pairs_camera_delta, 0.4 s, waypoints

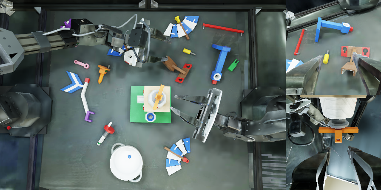R 93 23 486, -93 -36 5, -36 93 -8, 27. L 81 -153 598, 96 17 24, -20 97 10, 50. Camera 694, -2 -9 -100

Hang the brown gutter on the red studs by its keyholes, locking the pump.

R: position x=+0 y=+0 z=+0 grip=-1 | L: position x=-17 y=+4 z=+27 rotation rx=-6.0 ry=+1.5 rz=+11.4 grip=+1
